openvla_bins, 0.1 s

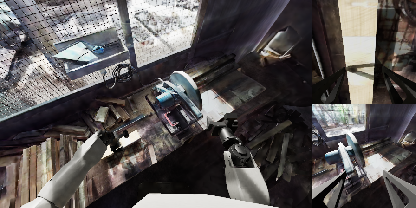R 313 72 650, 0 -60 80, 100 0 -1, 89. L -256 281 882, 17 47 86, 49 72 -49, 89. Base. Camera 949, -1 -54 -84

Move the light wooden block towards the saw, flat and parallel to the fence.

128 128 128 128 128 128 253 128 129 130 129 128 128 254 128 128 128
